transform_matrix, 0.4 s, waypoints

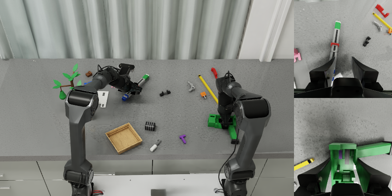R 266 -296 24, -2 -14 -99, -99 15 0, 58. L 437 96 50, 42 -47 -78, -52 -83 22, 41. Camera -653 64 1065, 71 -2 -70, -2 -100 0
right matrix: -0.146 -0.989 -0.018 0.266 -0.979 0.147 -0.144 -0.296 0.145 -0.004 -0.989 0.024; gripper: 0.058
left matrix: 0.745 -0.520 0.417 0.437 -0.316 -0.826 -0.466 0.096 0.587 0.216 -0.780 0.050; gripper: 0.041

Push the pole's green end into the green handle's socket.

right gripper: 0.018
left matrix: 0.595 -0.589 0.547 0.466 -0.439 -0.808 -0.393 0.107 0.673 -0.006 -0.739 0.057; gripper: 0.042
